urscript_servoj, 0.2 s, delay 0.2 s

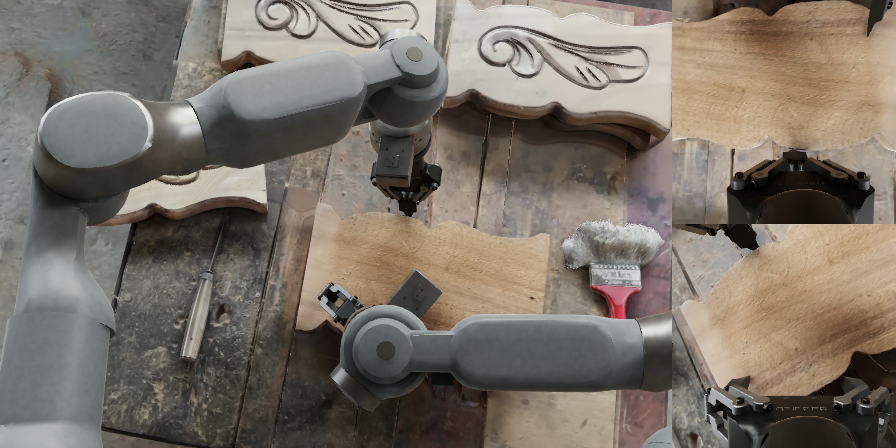R joints 4 62 -71 125 145 40 79, 318 -8 46, 28 9 -96, -48 -85 -21, 102. L joints -17 -77 74 -67 -4 -34 70, 481 -48 51, -19 -15 -97, -3 99 -15, 0. Camera 88 -11 1183, 30 5 -95, 17 -98 0
servoj([0.0745, 1.0767, -1.2458, 2.1750, 2.5343, 0.6965, 1.3703]) # right
rq_move(0) # right
servoj([-0.2960, -1.3417, 1.2865, -1.1669, -0.0612, -0.6008, 1.2262]) # left
rq_move(255) # left

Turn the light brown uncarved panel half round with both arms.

servoj([0.1013, 1.0438, -1.2544, 2.1997, 2.5010, 0.6312, 1.3312]) # right
rq_move(2) # right
servoj([-0.2871, -1.3228, 1.2817, -1.2108, -0.1096, -0.5327, 1.2375]) # left
